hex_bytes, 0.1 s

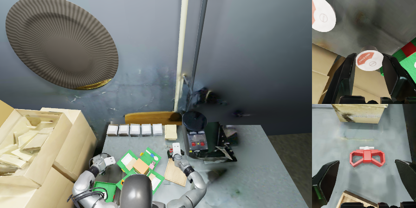R 148 1025 448, -3 70 72, 100 -1 4, 81. L -345 1025 304, -8 99 -7, 51 -2 -86, 34. Camera 1071, 1 75 66, 100 -1 0

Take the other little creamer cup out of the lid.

80080080080080080000F80A7FC839800800800A6E
